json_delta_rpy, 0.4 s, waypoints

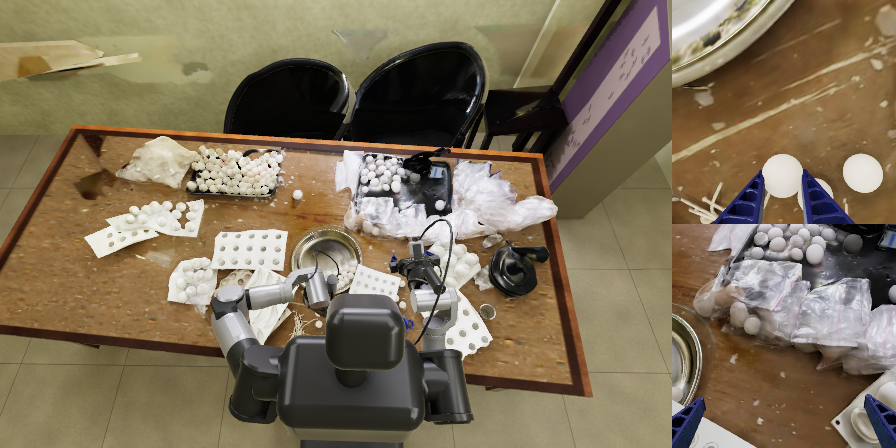R 442 -212 232, 82 13 -56, 17 -99 2, 103. L 280 114 35, 1 1 -100, -56 -83 -1, 24. Camera -90 9 1426, 48 3 -88, 1 -100 -2

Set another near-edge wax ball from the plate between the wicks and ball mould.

{"left": {"position": {"x": -2.3, "y": -2.4, "z": -7.0}, "rotation": {"roll": -0.5, "pitch": -0.2, "yaw": -0.4}, "grip": 0.17}}
